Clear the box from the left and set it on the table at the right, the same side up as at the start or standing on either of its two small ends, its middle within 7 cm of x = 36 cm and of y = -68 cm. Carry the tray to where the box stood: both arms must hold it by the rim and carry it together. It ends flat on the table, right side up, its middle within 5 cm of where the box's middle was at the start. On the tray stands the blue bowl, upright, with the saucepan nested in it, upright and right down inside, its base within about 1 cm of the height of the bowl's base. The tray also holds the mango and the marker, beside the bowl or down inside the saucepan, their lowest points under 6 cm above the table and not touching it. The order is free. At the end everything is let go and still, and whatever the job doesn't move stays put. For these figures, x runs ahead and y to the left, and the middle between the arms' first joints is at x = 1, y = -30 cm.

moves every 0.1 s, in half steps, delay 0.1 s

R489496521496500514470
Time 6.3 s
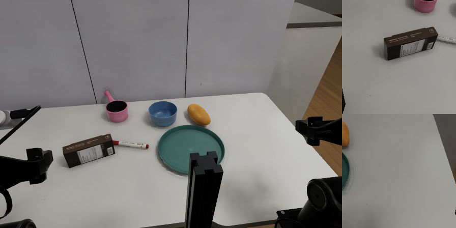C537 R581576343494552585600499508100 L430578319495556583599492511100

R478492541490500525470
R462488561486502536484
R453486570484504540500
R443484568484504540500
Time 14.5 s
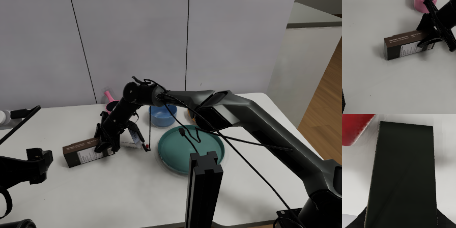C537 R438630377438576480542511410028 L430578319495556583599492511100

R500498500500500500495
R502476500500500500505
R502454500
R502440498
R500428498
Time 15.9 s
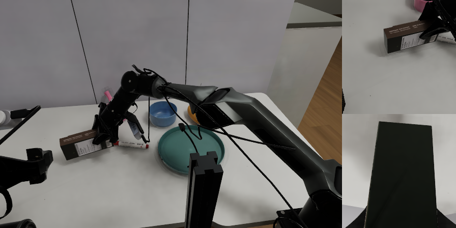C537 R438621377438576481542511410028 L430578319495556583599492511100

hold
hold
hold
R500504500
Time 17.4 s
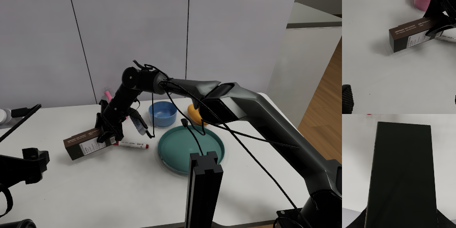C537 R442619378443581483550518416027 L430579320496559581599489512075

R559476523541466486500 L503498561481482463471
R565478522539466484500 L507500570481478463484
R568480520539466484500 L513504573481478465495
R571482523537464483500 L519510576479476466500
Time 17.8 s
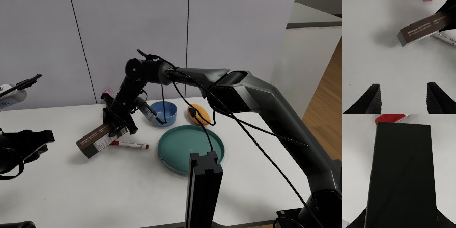C537 R451615379452587490567529432027 L431581329502570572593472525037

R571482527537464483500 L522516578479474468500
R573482527535462483500 L525522577478472472500
R575484526533462483500 L529524575480472475500
R577484526531462481500 L533528572479474479500
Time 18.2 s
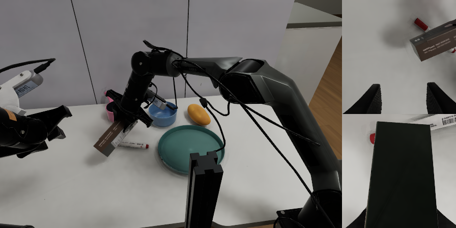C537 R461612381460592497582534453027 L435585341506580560582462542037

R579486524531460481500 L536532570479474481500
R580486522529460480500 L536536568480474485500
R580488522527458480500 L538538567480474485500
R580488522527458480500 L539542565480474487500
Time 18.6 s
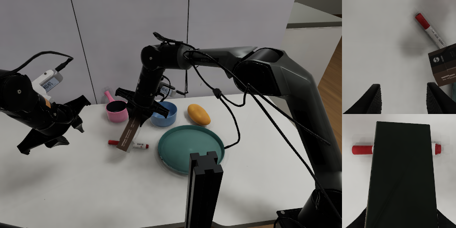C537 R473610384469595503592531477027 L440592352506587548571462560037

R580488520526458478500 L539544563479474489500
R582490519524456477500 L539544561479474489500
R582492519522456477500 L540544559479474491500
R584494517520456475500 L538546558479472491500
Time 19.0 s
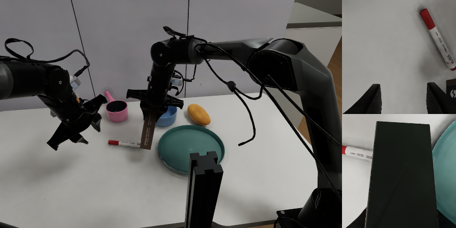C537 R484608386478597508597522504027 L446602362505593535559469575037

R584496517520456475500 L540548557479470491500
R585498515518456474500 L538550554477470490500
R583498515516454474500 L537550552473470492500
R581498514514454474500 L537546552471468492500
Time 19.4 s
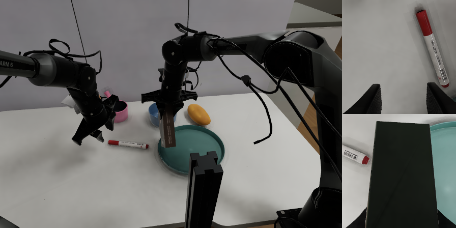C537 R497607387487598513595509529027 L451610372503597525545477586037

R581498514514454474500 L534544554471466492500
R583500513512454474500 L534542554471466492500
R583502511510454471500 L532540554469466491500
R581502510508454471500 L525534546473470492500
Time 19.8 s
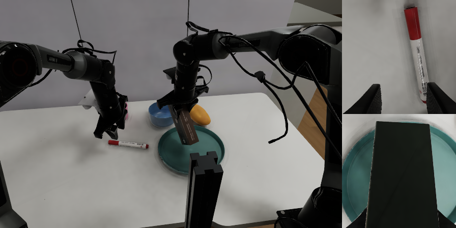C537 R509607389496599516585495552027 L457619383504599511529489595037

R581502510508454471500 L521528538477474492500
R581504510507456471500 L511516520484482496500
R581506510505456470500 L505506507490488497500
R580506508503456470500 L500500498494494497500
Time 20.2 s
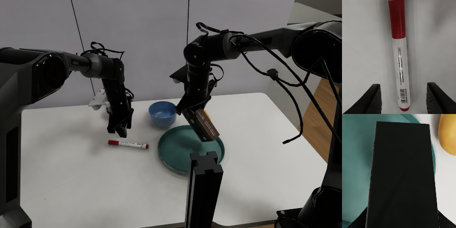C537 R520607390505598519568483571027 L460624389507600501517498598037

R580506508503454470500 L499496496
R578506508501454470500 L499496496
R578508508501454470500 L499496496
R576508508501454470500 L500496498
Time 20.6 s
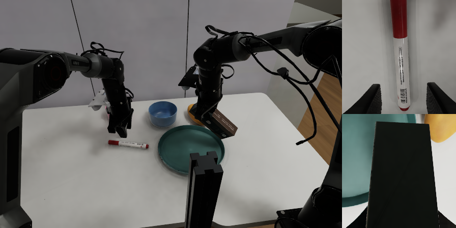C537 R532608390515597521546474585027 L460624389507600500516499599037

R574510507501454470500
R571510511498454471500
R569510511498454471500
R569510511498454471500
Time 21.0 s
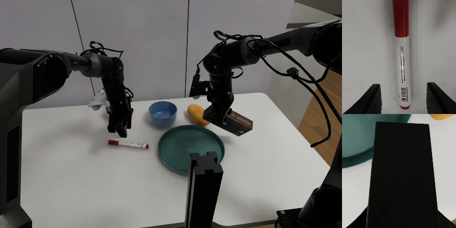C537 R543609391524594524519472594027 L460624389508600499515500599037

R567510510496454471500
R567512512496456471500
R567514510496456471500
R565514510494454471500
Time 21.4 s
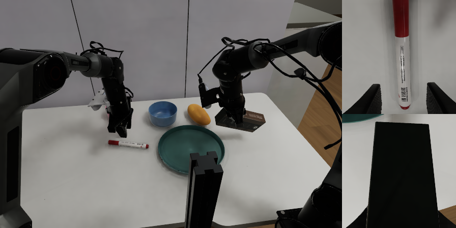C537 R554611392532591527492474596027 L460624389508600499515500599037

R565514510494454471500
R565514510494454471500
R563516510492454471500
R563516510492454471500
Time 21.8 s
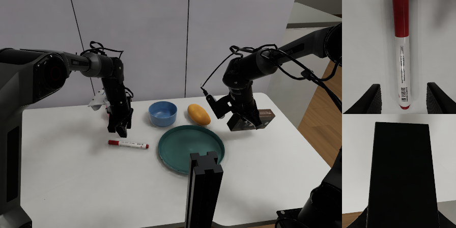C537 R564614393538587532466481592027 L460624389508600499515500599037

R563518512492454471500
R563518510492454471500
R563520510492454471500
R561522509490454470500
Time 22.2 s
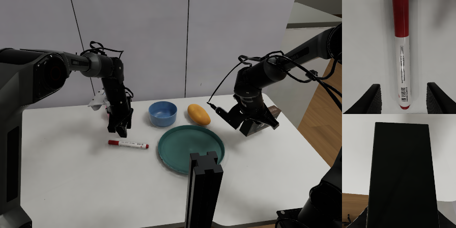C537 R572616394542583537446490584027 L460624389508600499515500599037

R561524509491454468500
R551532508492460472500
R542540504493468479500
R530542501492476485500
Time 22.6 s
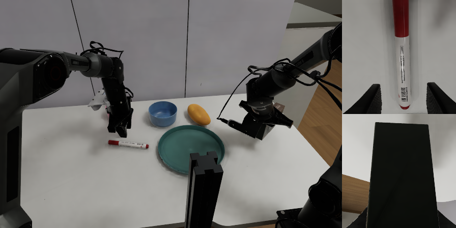C537 R582620397545577545426504567027 L460624389508600499515500599037

R519542497493484491500
R513538496495490493500
R509534493497494495500
R507530493496496497500
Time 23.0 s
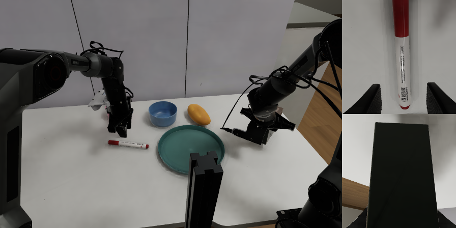C537 R584625398545576547421508561027 L460624389508600499515500599037

R507524491494496497500
R507524491494498497500
R508528489494498497500
R508528489
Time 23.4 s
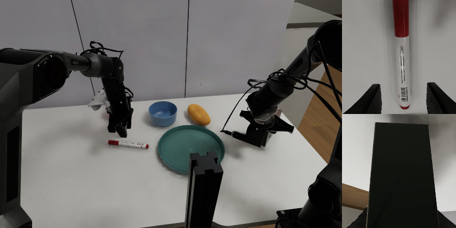C537 R584627398545576548421508561027 L460624389508600499515500599037

R508522489
R508516489
R508512489
R508512489494498497500
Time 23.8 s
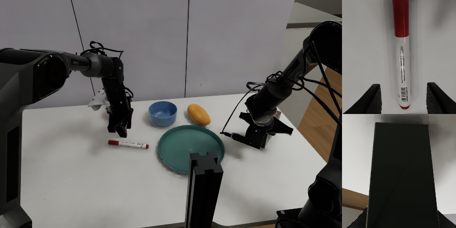C537 R584629398545576548421509560027 L460624389508600499515500599037

R507510491496498497532
R505506495498498500532
R502502498498500500518
hold
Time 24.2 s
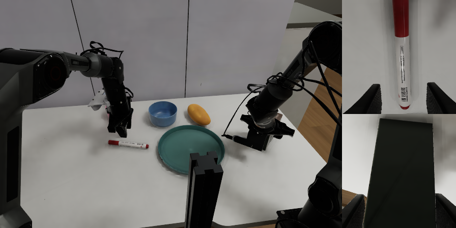C537 R586630397545576547420510560057 L460624389508600499515500599037

hold
hold
hold
hold
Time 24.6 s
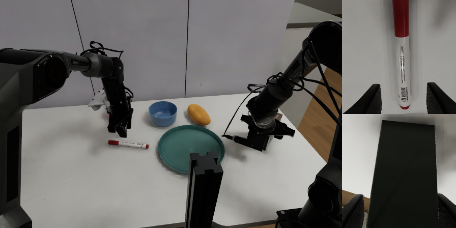C537 R586630396545576546421511560058 L460624389508600499515500599037

hold
hold
hold
hold
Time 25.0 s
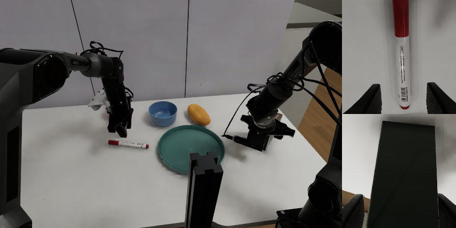C537 R586630396545576546421511560058 L460624389508600499515500599037

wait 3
R488482488 L500522500
R477464476 L502544500
R469444467 L502560500
R468434459 L502568500
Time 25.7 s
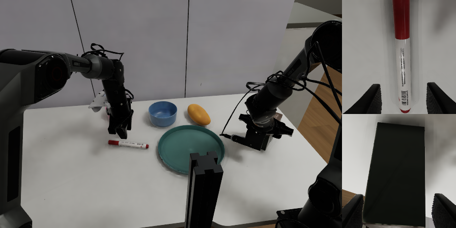C537 R583628395544577546420510560058 L460626389508600499515500599037

R465440466501514504500 L502560498
R461448478502526510500 L502554498
R460462496505536517500 L502542498
R462474508505540521500 L502536500
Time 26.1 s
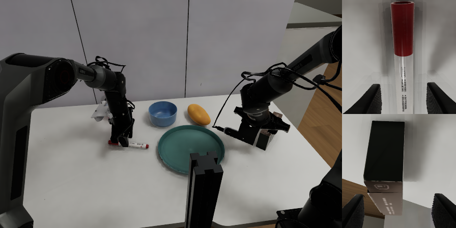C537 R576619391544579543425506566058 L460635389508600498514501599037

R465484515505542523500 L502524498
R467492517503542521500 L502516498
R467498517503544521500 L501510496
R469498518503546523500 L501510496
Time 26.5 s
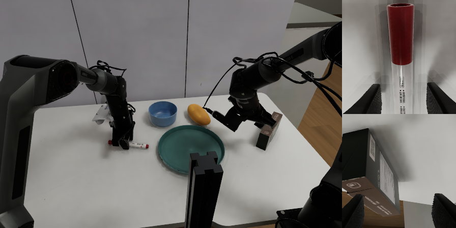C537 R569617395542583536442495581058 L460638389508600499514500599037

R469498518505546523534 L501510496
R469498518505546523534 L501510496
R471498518503546523519 L501508496500500502464
R471498518503546523500 L500504498500500500464
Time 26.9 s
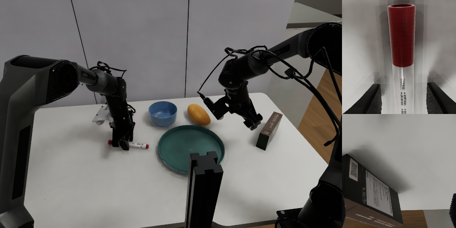C537 R562617399538588529464486592090 L460639389508600499514500599029

R471498518503546523500 L500502500500500500479
R469498518503546523500 L500502500500500500486
R469498518503546523500 L500500500500500500486
R469496519503546523500 L500500500500500500486
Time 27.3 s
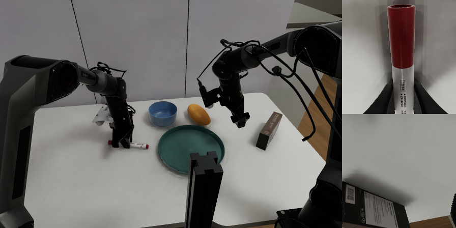C537 R555617403532592522489481597091 L460639389508600499514500599015

R469496519503546523500 L500478500
R469496519503548523500 L500454498
R469498519502548525500 L500440498
R469498519502546525500 L500430502
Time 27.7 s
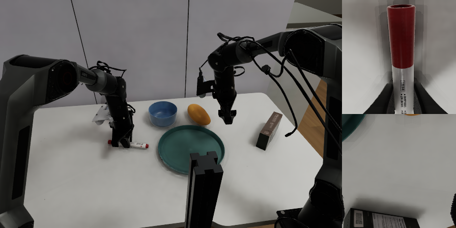C537 R549617407524595517516479596091 L460637388508600498514501599015

R468496521502546525500 L501446504
R466496521502546525500 L499466504
R466496521503546523500 L499478504
R466496521503546523500 L499482504
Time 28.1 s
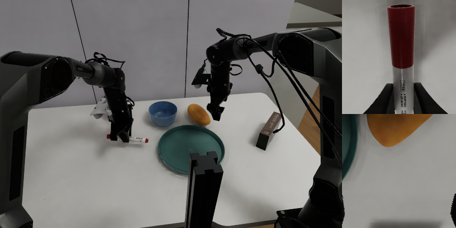C537 R543617411514598514542481589091 L461631388508600498515501599015

R466496521502546525500 L499482504
R466494521504546525500 L499482504
R464494523504546525500 L501484504
R466494525504544525500 L501490504
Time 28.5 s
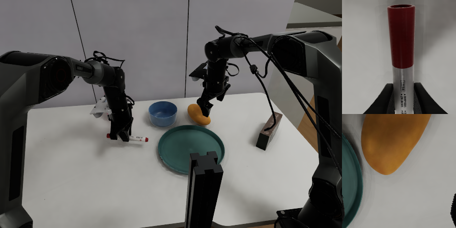C537 R537617414506599513564486576091 L461630388508600498514500599015

R475494520503532519500 L500496502
R479494519504528517500
R479494519504526515500
R479494519506524515500
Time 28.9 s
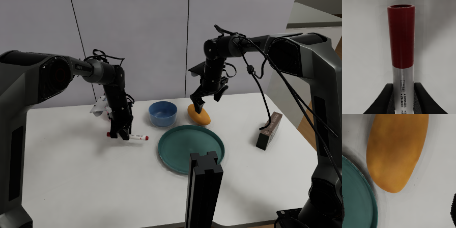C537 R532617416499599514577492563091 L461629389508600499514500599015

R483494518506522513500
R483494518504520511500
R483494518504520511500
R483494518504520513500
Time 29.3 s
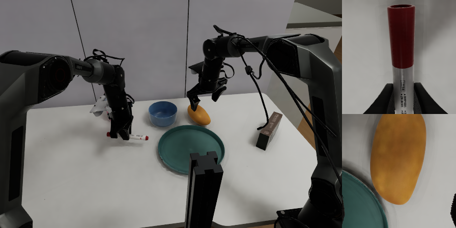C537 R529617418495599516584496554091 L461629389508600499514500599014

R486494514504516511500
R492494511503510507500
R495492509503506505500
R497492508504504503500
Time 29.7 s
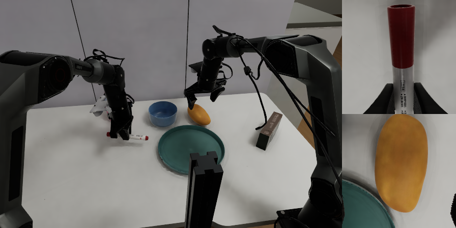C537 R527617420492598517588499548091 L461629389508600499514500599014

R499494506
R499494506
R499494506
R499494504
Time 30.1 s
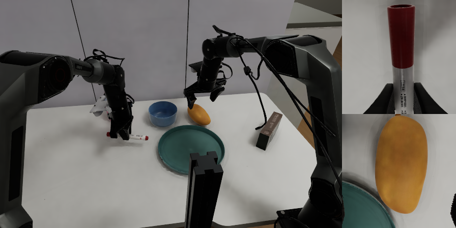C537 R527617420492598517588499547091 L461629389508600499514500599014

R500496502
R500496502
R500496500
hold
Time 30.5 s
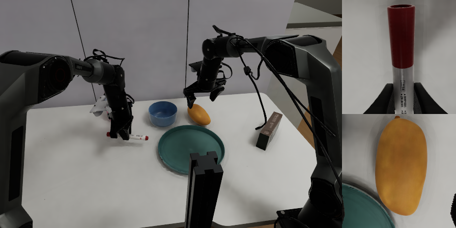C537 R527617421492598518589499546091 L461629389508600499514500599014

hold
R501518506 L524500489500502500490
R502538512 L545500481500506500490
R500558516500502500500 L567500470500510500490
R502576514 L576502465500512500490
R500578510 L578502465500510500490
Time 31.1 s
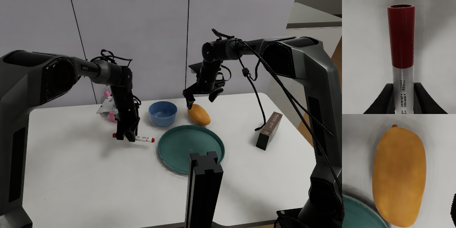C537 R526621423490597520589499546091 L468629386508600498518500598014

R499572508 L578502467500510500490
R499560506 L578500467500510500490
R499554504 L578500469500510498490
R501544504 L580500470500510498490
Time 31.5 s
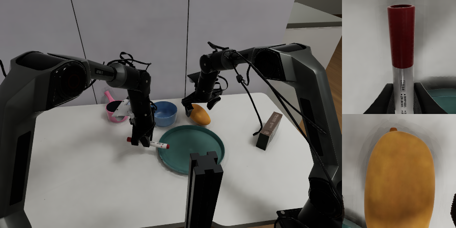C537 R526630425491598520589499545091 L479629380507600498524501597014

R502538502 L580502468500510500490
R502526500 L580504466498510500490
R502518498 L578506463498510500490
R502512498 L576508465498510502490
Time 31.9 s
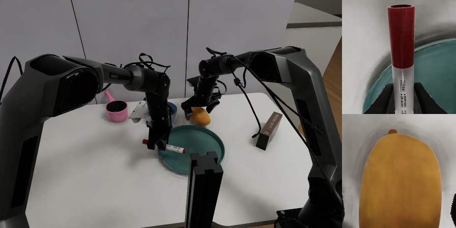C537 R526635425491598519589499545091 L494627375508600499531499595014

R502512498 L576510465498510502490
R502512498 L565526470498508502490
R502512498 L552540476498506502490
R502508498498500500460 L531550484
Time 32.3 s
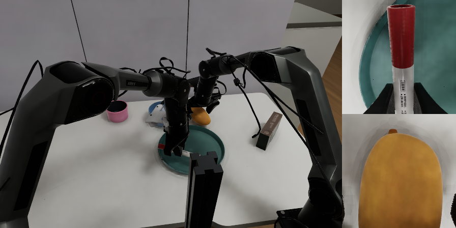C537 R526636425491598519589499545091 L506629370508600498537499593014

R502504500498500500460 L519552495
R502502500500500500460 L512546502
R500500500500500500460 L508540503
R500500498500500500460 L504528501
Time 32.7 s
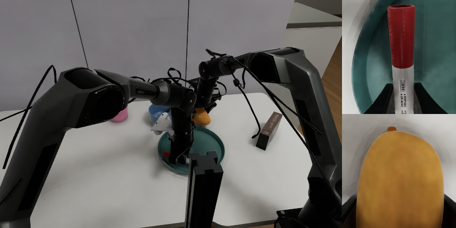C537 R526636425491598519589499545062 L508635368506600497538500593014

R500500498500500500460 L503520496
R500484498500500500460 L503516496
R500472498 L503514496
R500464498 L503514496
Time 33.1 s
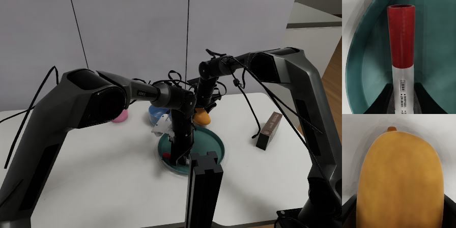C537 R526636425491598518589499545061 L508636369507600497537500593014

R500458498 L503514496
R500458500 L503512496498502500515
R500462500 L501508496498500500515
R500464500 L500504498500500500511
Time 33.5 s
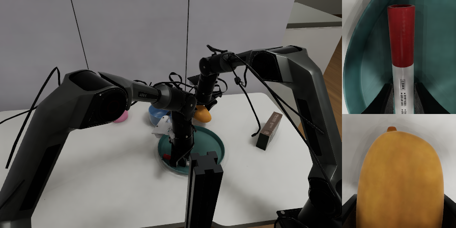C537 R526633425492598518589499545061 L509638368506600497538500593022

R500464500
R498464500
R498468500
R500474500
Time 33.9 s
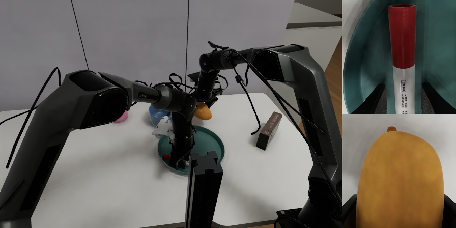C537 R527630425492598518589499545061 L509638368506600497538500593028

R500478500
R500482500
R500482500
R500482500
R498482500
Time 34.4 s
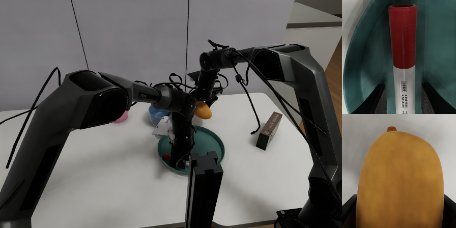C537 R527629425492598518589499545061 L509638368506600497538500593028

R500486500
R500490500
R500496500
hold
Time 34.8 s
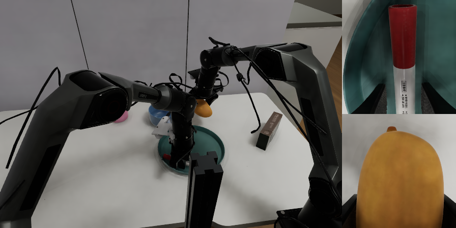C537 R527627425492598519590499545061 L509638368506600497538500593028

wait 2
L498476500
L496452499
L493432509501498496500
L487418518501494496500
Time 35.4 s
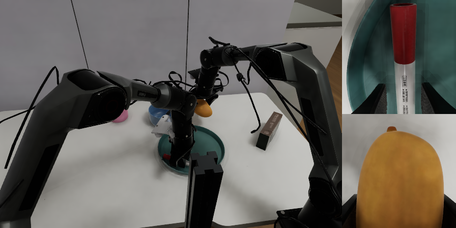C537 R527627425492598519590499545061 L508636368507600497538500593028

L478428541501488492500
L469444560502480488500
L461460571502476486500
L461466573502474484500
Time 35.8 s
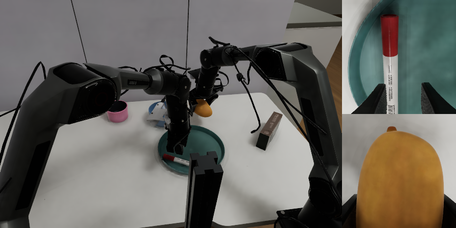C537 R527627425492598519590499545061 L505627374511599499531498595028

R502500474498506500490 L462468573503474482500
R504502450498512500490 L464470575503476482500
R505504426500516500490 L466470578505476483506
R503504417502518500490 L466474578505476483506
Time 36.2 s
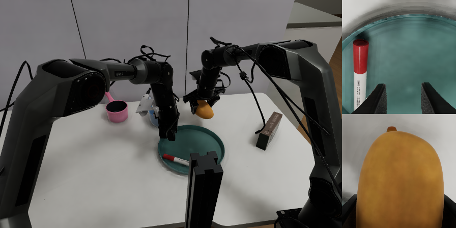C537 R528626420492598517591500540061 L499623386519598502516495599029

R503504417502518500490 L464478575502476484500
R502504419502520502490 L462480573502474484500
R505504418502520502490 L462480573500474484500
R505504418504518501490 L462478573500474484500
